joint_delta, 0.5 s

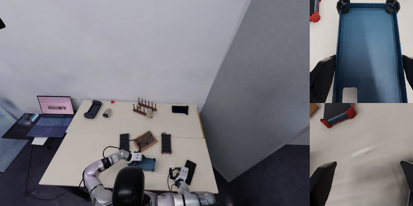R joints -15 -90 79 -32 95 -45 -16, 221 -242 37, 81 8 -58, -16 -92 -36, 82. L joints -69 53 -70 -3 -41 17 -46, 261 -9 75, -8 -74 -66, -98 16 -7, 79. Camera -101 -68 1036, 70 -3 -71, -2 -100 2

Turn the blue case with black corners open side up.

R486455492497497500332501 L536463461525514525541485
